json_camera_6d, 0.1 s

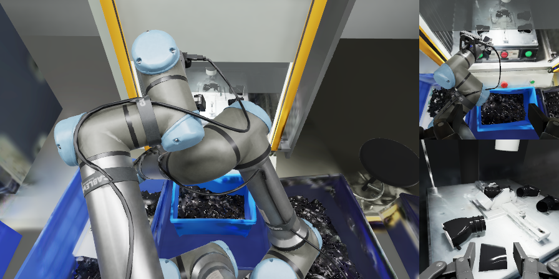R -94 -135 1174, 46 -34 82, 88 32 -36, 55. L -84 -77 717, 3 20 98, 100 2 -3, 87. Camera 844, 1 -64 -77
{"right": {"position": [-0.094, -0.135, 1.174], "rotation": [0.146, -0.883, -0.445, 0.876, 0.324, -0.357], "gripper": 0.055}, "left": {"position": [-0.084, -0.077, 0.717], "rotation": [0.023, -0.980, 0.197, 0.999, 0.017, -0.032], "gripper": 0.087}}

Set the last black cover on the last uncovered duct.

{"right": {"position": [-0.089, -0.133, 1.192], "rotation": [0.145, -0.885, -0.443, 0.876, 0.323, -0.358], "gripper": 0.055}, "left": {"position": [-0.084, -0.077, 0.716], "rotation": [0.023, -0.980, 0.197, 0.999, 0.017, -0.032], "gripper": 0.087}}
